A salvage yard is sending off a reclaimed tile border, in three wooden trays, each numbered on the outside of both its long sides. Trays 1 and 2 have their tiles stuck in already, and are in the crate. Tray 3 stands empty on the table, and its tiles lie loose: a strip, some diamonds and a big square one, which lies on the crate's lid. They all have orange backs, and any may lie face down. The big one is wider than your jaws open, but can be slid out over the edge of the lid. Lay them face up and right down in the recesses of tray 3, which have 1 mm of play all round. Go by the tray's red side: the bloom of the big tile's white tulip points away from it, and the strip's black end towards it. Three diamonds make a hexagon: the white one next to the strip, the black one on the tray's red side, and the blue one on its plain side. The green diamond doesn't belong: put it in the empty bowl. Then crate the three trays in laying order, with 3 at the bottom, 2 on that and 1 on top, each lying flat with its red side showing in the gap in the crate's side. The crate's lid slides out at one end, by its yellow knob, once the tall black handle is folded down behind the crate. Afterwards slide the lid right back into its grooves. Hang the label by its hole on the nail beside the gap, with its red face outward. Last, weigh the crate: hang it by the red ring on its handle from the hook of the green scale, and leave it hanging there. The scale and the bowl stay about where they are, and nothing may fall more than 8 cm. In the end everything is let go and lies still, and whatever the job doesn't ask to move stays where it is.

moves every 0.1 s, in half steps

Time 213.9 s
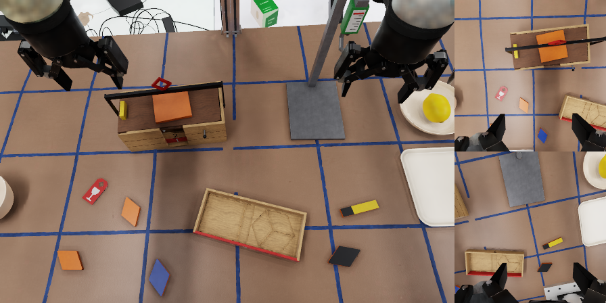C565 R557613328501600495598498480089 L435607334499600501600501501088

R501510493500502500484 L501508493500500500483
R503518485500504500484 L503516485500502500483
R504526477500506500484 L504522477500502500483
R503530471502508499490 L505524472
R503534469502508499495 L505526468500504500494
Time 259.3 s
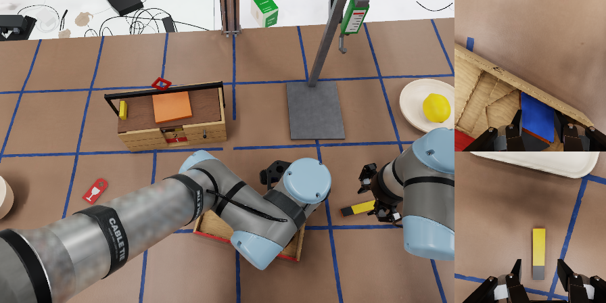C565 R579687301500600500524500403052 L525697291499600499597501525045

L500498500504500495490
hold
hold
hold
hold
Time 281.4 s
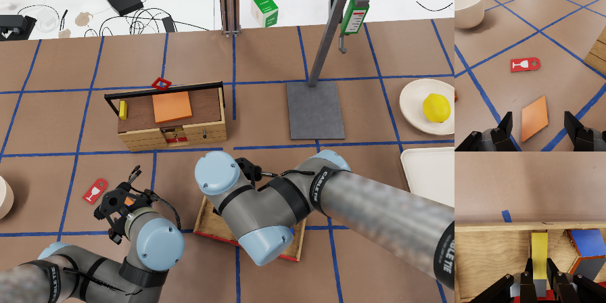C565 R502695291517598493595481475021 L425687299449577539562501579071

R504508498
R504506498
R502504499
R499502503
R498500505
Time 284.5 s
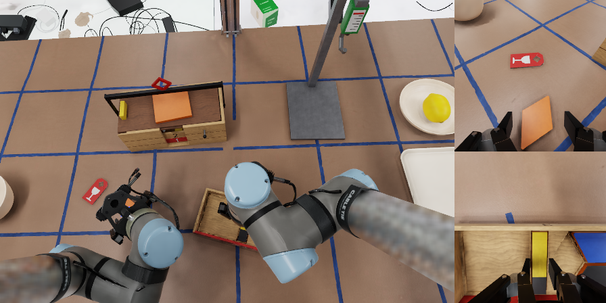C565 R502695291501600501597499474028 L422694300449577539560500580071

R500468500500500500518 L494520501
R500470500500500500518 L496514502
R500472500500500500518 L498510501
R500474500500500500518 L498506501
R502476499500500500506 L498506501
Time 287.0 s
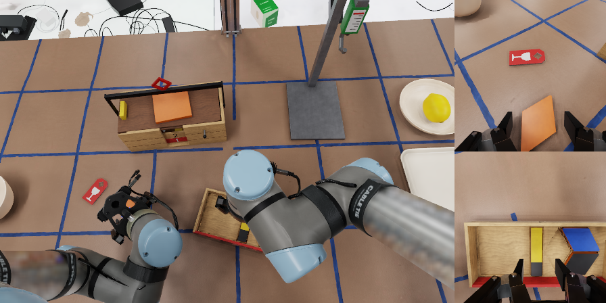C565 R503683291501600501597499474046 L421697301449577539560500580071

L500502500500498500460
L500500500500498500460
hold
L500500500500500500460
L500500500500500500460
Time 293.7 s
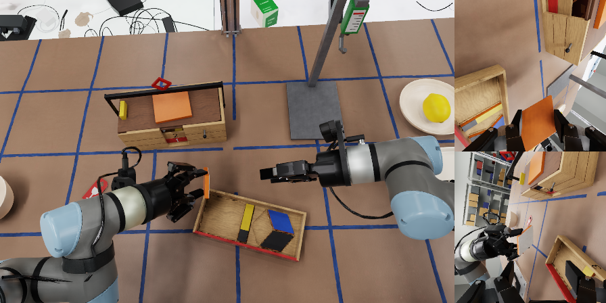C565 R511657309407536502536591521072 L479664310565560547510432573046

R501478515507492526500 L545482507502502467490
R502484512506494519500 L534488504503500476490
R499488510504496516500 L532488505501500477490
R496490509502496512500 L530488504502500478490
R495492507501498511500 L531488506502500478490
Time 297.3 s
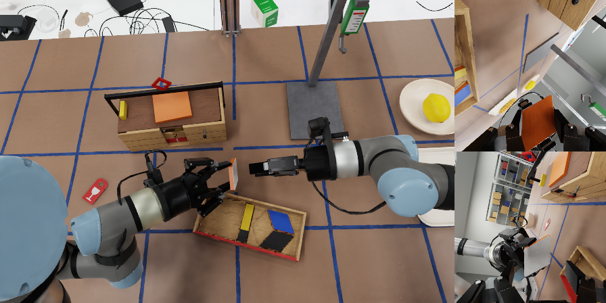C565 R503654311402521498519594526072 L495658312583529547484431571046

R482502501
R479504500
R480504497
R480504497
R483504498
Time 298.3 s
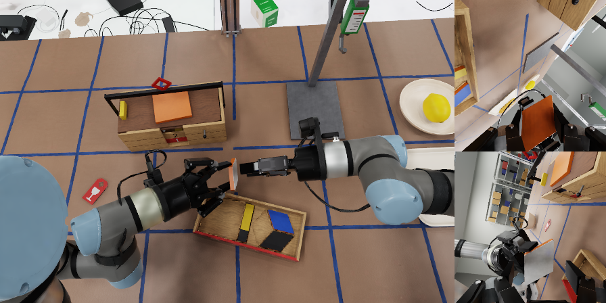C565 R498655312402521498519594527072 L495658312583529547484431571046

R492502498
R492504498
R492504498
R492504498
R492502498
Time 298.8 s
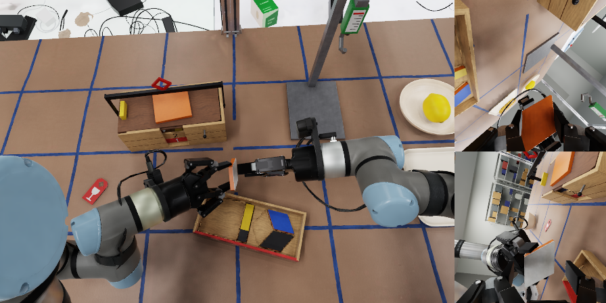C565 R497655312402521498519594527072 L495658312583529547484431571046

R492502498
R492502498
R492502498
R492504498
R492504498
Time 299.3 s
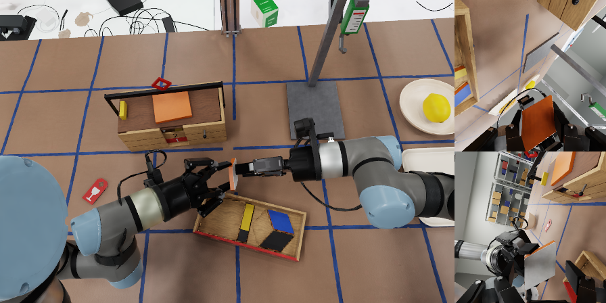C565 R496655311402521498519594527072 L495658312583529547484431571046

R495504498
R495502498
R496502497500500500460
R496502497500500500460
R499502498500500500460
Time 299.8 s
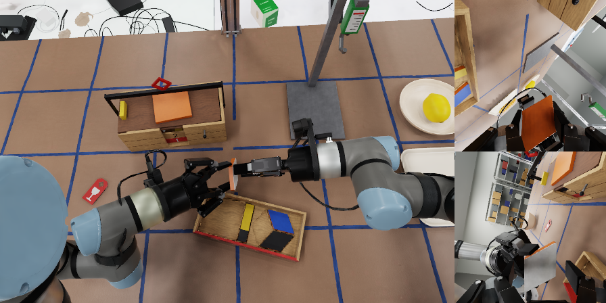C565 R495656311402521498519594527066 L495658312583529547484431571046

hold
R499502498500500500460
R499500498498500501460
R499500498500500500460
R499500498500500500460
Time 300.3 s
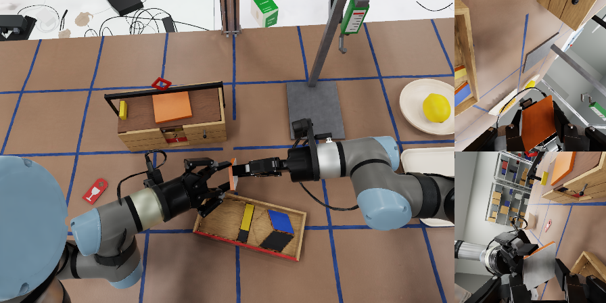C565 R495656311402521498519594527045 L495658312583529547484431571046

hold
hold
hold
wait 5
L501502502500500500516
L501502502500500500516
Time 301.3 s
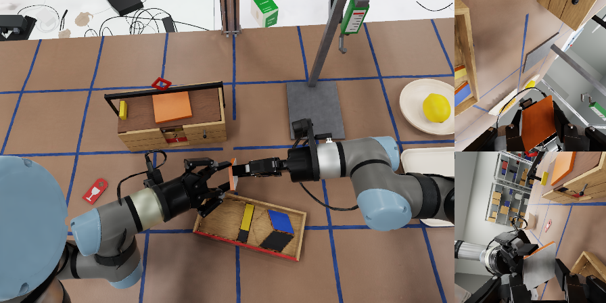C565 R495656311402521498519594527045 L495658312583529547484431571046

L501502502500500500516
L501502502500500500516
L500502500500500500516
L500500500
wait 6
R507498501 L487500498
R515498499499500498490 L477500495
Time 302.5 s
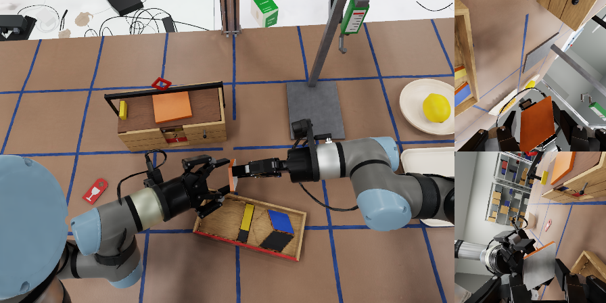C565 R495656311402521498519594526045 L495658312584529547484431571061

R521498500 L466500491499502503500
R525496500500500496490 L458500489
R528496501 L455500488
R523496501 L461500492
R520500498500500491490 L462502493498502505510
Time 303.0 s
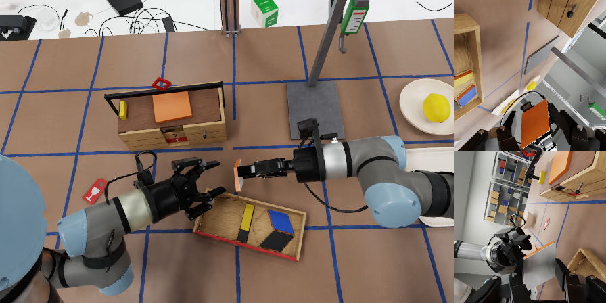C565 R498656311403522498521594526045 L489658311584530546485431571061

R516504496500500488490 L460504497499504510510
R512508493500500484490 L457506496498506513510
R511512492501500481490 L453508498499508514510
R510512490500500479490 L452510496500508516500
R510514490501500477490 L451510497500510516500
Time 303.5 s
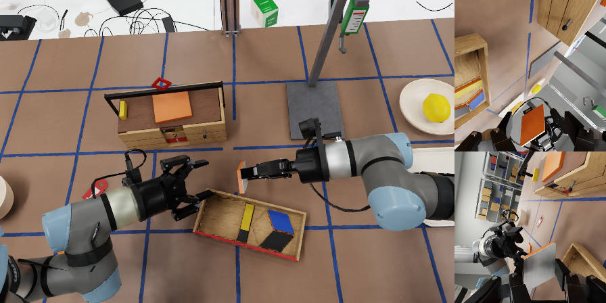C565 R500657310404529498528593526045 L483659311583535544491431572072

R507510492499500482490 L462508498498508513500
R505510493500500484490 L461508496499508514500
R505510493500500484490 L461508496499508514500
R504512491501500481490 L459510495498508517500
R506512490500500479490 L454512495498508517500
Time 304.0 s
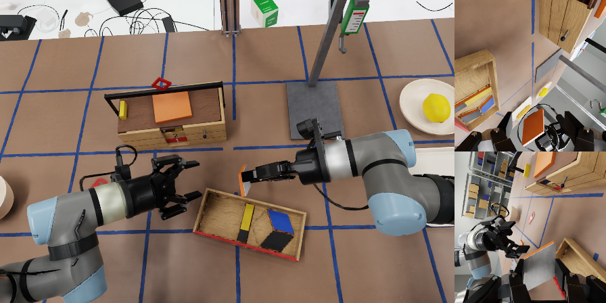C565 R502659308408539497537589526045 L476660310582542539500431573072

R505514488500500479490 L452512496498508517500
R505514488500500479490 L451512497498508517500
R504512491501500481490 L457510496498508517500
R504512491501500481490 L457510496498508517500
R504512491501500481490 L456510494498508517500
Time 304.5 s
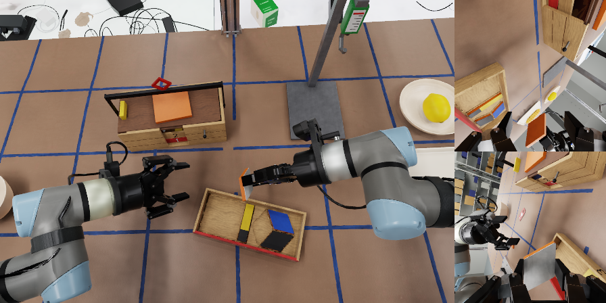C565 R502661307413549497547585526045 L470662310579550536509433573072

R506512490501500481490 L455510493498510517500
R505512488500500479490 L452512492498510517500
R505512488500500479490 L452512492499510519500
R505514488500500479490 L451512493499510519500
R504512491499500482490 L458510493498508517500
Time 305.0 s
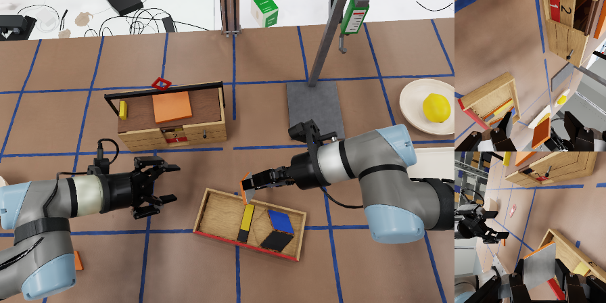C565 R503663305418558497555579526045 L463664309576557531519435573072

R504512491499500482490 L457510492498508517500
R504512491499500482490 L456510490498508517500
R505510493501500481490 L453510489498508517500
R507510492500500479490 L453510489498510517500
R507510492500500479490 L450512488498510517500
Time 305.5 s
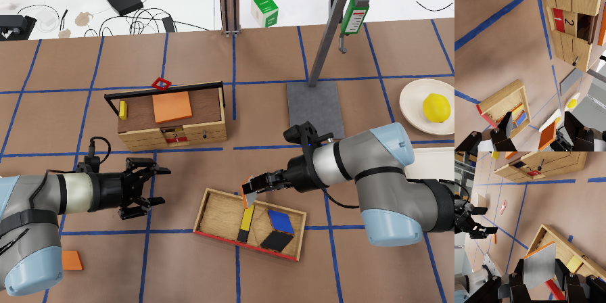C565 R504665303424565497563574525045 L456665307572564527528437573072

R507512492500500479490 L450512488497510520500
R505510493501500481490 L455510488498508517500
R505510493501500481490 L455510488498508517500
R505510493501500481490 L457510487498508517500
R504510491501500481490 L454510486498508517500
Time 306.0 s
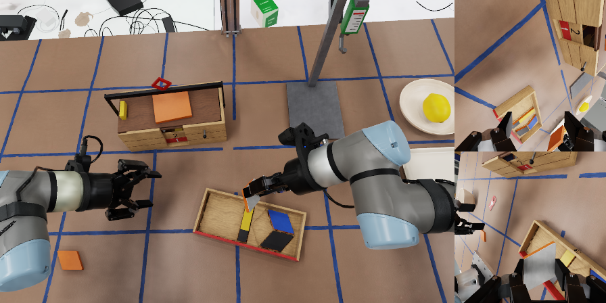C565 R505667302431572497569568525045 L450667306568570524536441572072

R504510491501500481490 L453510485498510517500
R504510491501500481490 L453510485499510519500
R504510491500500479490 L452510483499510519500
R505510493501500481490 L455510484498508517500
R505510493501498481490 L455510484498508517500
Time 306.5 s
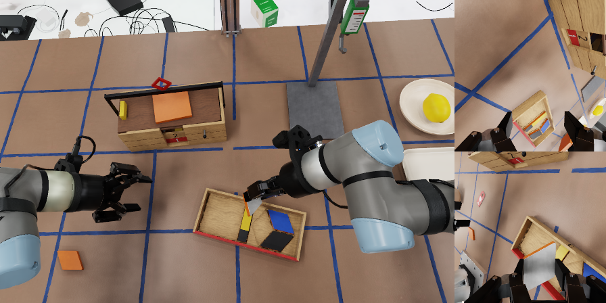C565 R506668300438579497576560525045 L443669303562576520545445571072

R505510493501498481490 L454510482498508517500
R505510493501500481490 L454510482498508517500
R504510491500500479490 L453510480498508517500
R504510491500500479490 L453510480498508517500
R504510491500500479490 L453512480498510517500
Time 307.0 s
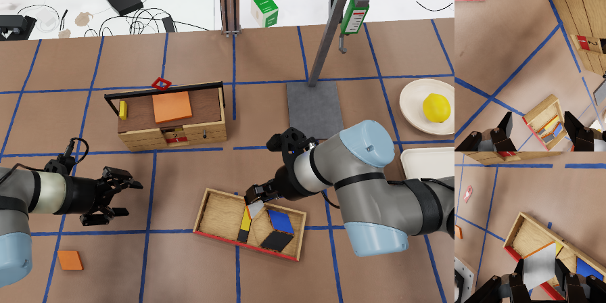C565 R507670299447585497581552526045 L436670301556581516552450569072

R504512491501500481490 L453512480498510517500
R504512491501500481490 L455510479498510517500
R505510493499500482490 L454510478498508517500
R505510493499500482490 L454510478498508517500
R505510493499500482490 L454510478498508517500
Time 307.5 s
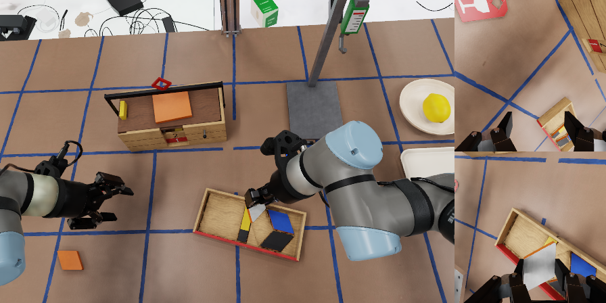C565 R508672298456590497586544526045 L430672298550586513559456567072

R506512490499500482490 L455510477498508517500
R506512490501500481490 L455510477498508517500
R506512490501500481490 L454510475499508519500
R503510494500500484490 L463508479497508515500
R503508494500500484490 L462510477497508515500
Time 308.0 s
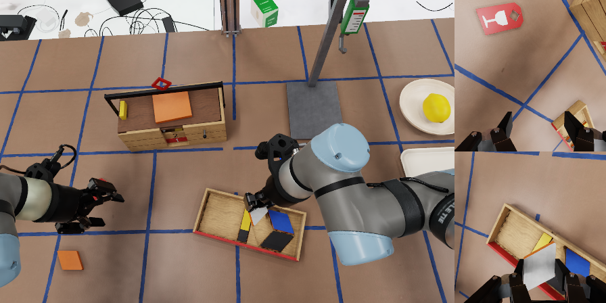C565 R509674296465594497590534525045 L423673294542590510566462565072

R503508494500500484490 L462510477497508515500
R503510494500500484490 L462510475499508514500
R504510491499500482490 L459510475499508514500
R504512491499500482490 L458510473497508515500
R504512491499498482490 L458510473498508517500
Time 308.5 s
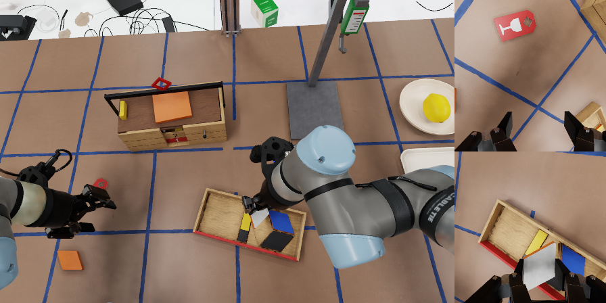C565 R509675295473596497593526525045 L417675291535593507572468562072

R504512491499498482490 L457510471498508517500
R503510494499498485490 L463510474499506514500
R505510493500500484490 L463510474499506514500
R505510493500500484490 L462510473499506514500
R504510491499500482490 L460510472499508514500
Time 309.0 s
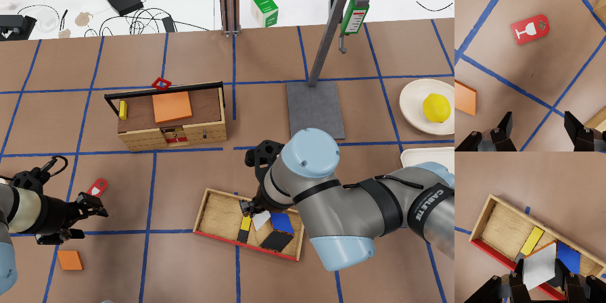C565 R510677293481598497595519526045 L412676287529596506576474560072

R504510491499500482490 L460510472497508515500
R504510491499500482490 L459508470497508515500
R504510491499500482490 L459508470497508515500
R504510491499500482490 L459508470498508517500
R505510493500500484490 L460508472499506514500
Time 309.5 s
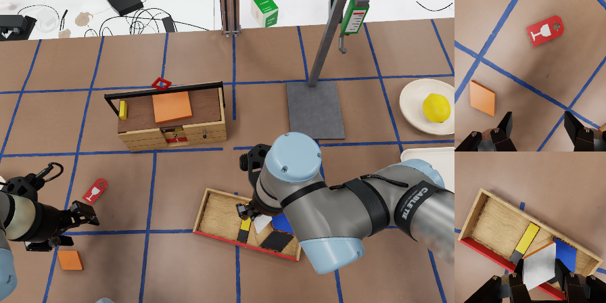C565 R511678292491600496596509526045 L405677282521598503580481557072

R503510494501500486490 L461510471499506514500
R502510495500500487490 L461510471499506514500
R502508495500500488490 L460510469499508514500
R502508495499500489490 L460510469499508514500
R503508496500500491490 L460510469499508514500
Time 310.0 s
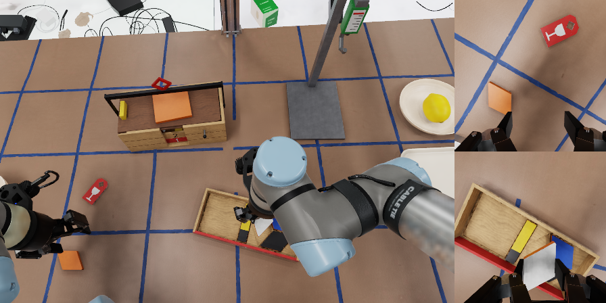C565 R512680291498600496597503526045 L399679278514599502583488554072

R501508497500500491490 L459510467500508516500
R501508497500500491490 L459510467498508517500
R501508497500500491490 L459510467498508517500
R501506497501500493490 L467510473498506513500
R500506496501500493490 L472516479499504510500
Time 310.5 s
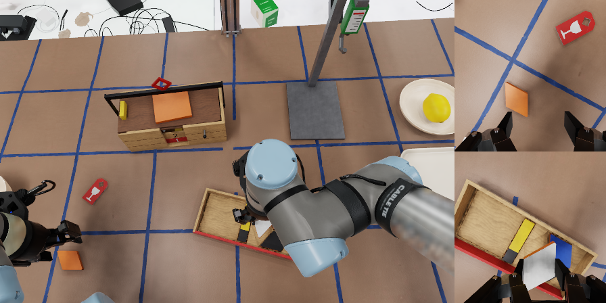C565 R512681290503600496597498525045 L394680273506600501586495550072

R502506495500500491490 L479522482499504507500
R502506495500500491490 L482528485499502507500
R503508496500500491490 L484530488499502507500
R501508497500500491490 L487530489498502505500
R501508497501500493490 L487530489
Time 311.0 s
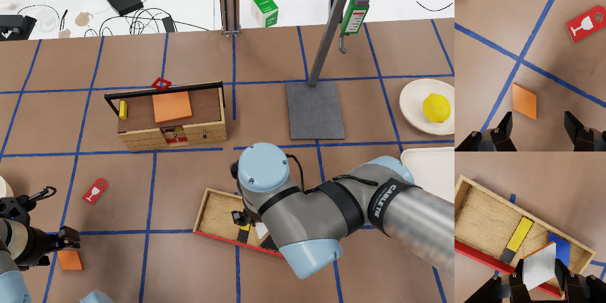C565 R513682289507600496597494525045 L391684271502600500587498549072

R501506497501500493490 L488528491500502504500
R501506497499498494490 L491524491
R501504497499498494490 L491522491
R501504497 L492520493499502503500
L494516494
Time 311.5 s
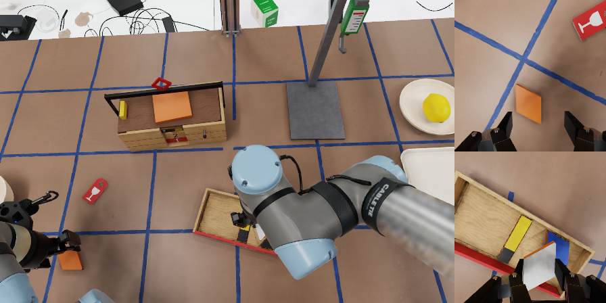C565 R513683289510599496596491526045 L390687270501600500588499548072

R499506498 L495512496
R499508498501500497490 L496506497
R497512499 L499504498
R498512501
R500512500
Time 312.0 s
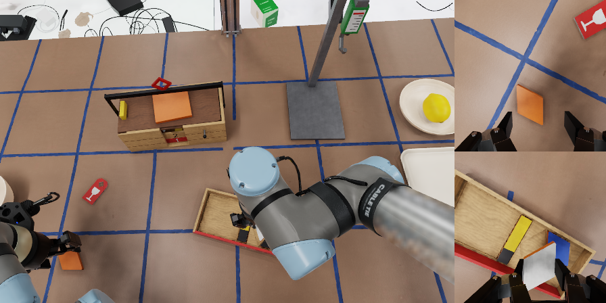C565 R513684289512599496596490526045 L389688270500600500588500548072

R499512498501500497490
R499512498
R499512498
R499512498
R499510498
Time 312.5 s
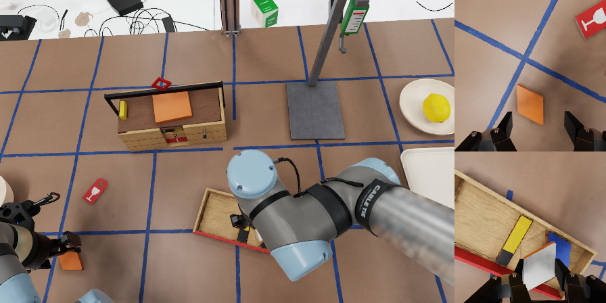C565 R513685289513599497596489526045 L389688270500600500588500548072

R499510498499500498490
R499510498
R500510500
R500510500
R500510500499500498490
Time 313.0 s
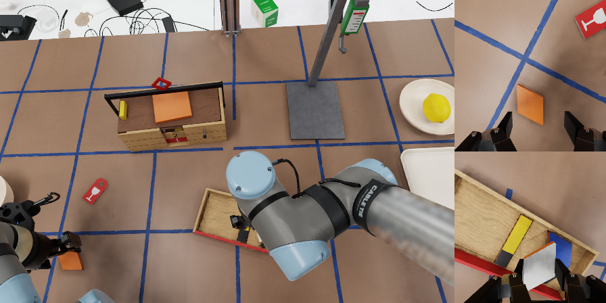C565 R513686288513599496596488526045 L389688270500600500588500548072

R500508500
R500508500
R500504500
R498504501
hold
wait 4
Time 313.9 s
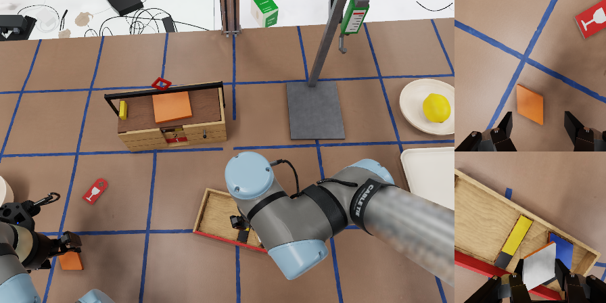C565 R513688288514599496596487526045 L389688270500600500588500548072

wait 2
R500506500
R500514500
R500520500502500499490
R500524500
R502526499
R502524499
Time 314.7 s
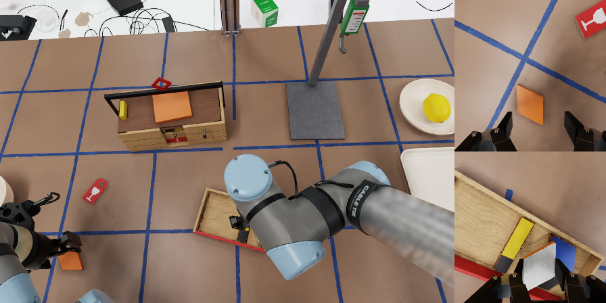C565 R513690289514599497596487526045 L389688270500600500588500548072

R502522499
R502520499
R502518499
R502518499
R502516499
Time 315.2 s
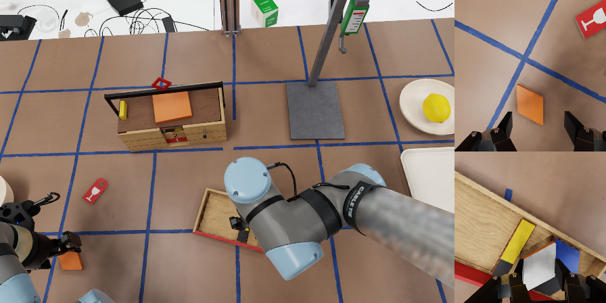C565 R513693289514599497596487526045 L389688270500600500588500548072

R502514499
R502512499
R501510497
R501510497
R501510497
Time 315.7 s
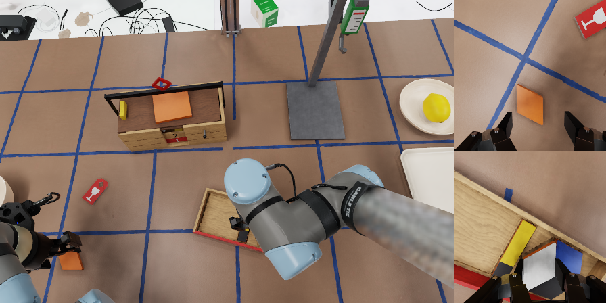C565 R513694289514599497596487526045 L389688270500600500588500548072

R501510497
R502510499
R502510499
R504508498
R504506498
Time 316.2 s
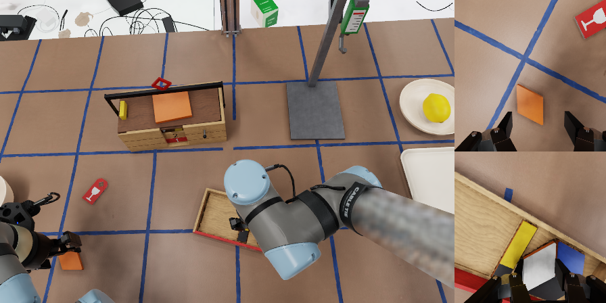C565 R513696289514599497596487526045 L389688270500600500588500548072

R501504497
R499502498
R497502499
R496502500
R494500501
R494500501
R496500500
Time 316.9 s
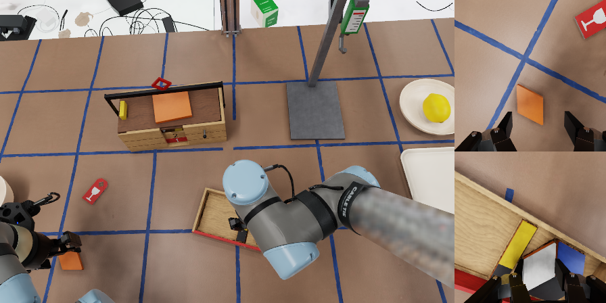C565 R512696289514599497596487526045 L389688270500600500588500548072

hold
hold
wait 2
R499500498499500498514
R499500498499500498507
R500500500501500497507
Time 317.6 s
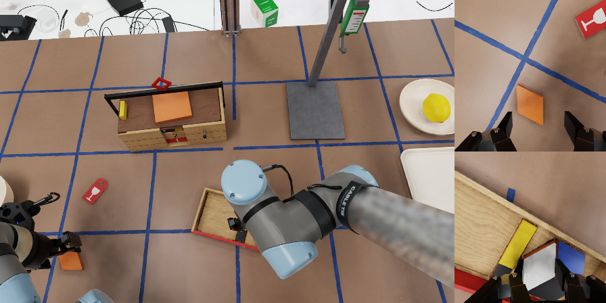C565 R512696289515599496596487526046 L389688270500600500588500548072

R500500500502500499507
R501500502502500499506
hold
hold
hold
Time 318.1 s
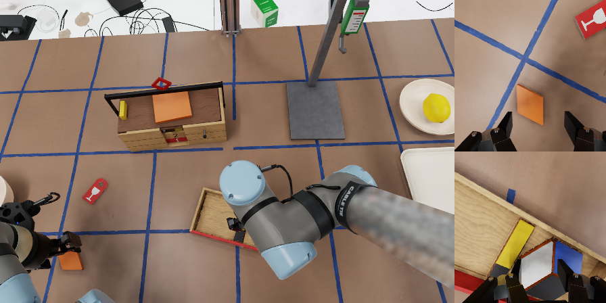C565 R512696289515599497596486526052 L389688270500600500588500548072

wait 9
R500490500 L495512498
R500482500 L491522496
R500474500 L487532493500498500500
R498468501 L485538494
R498472501 L487534493
R498470501500500500518 L491528496
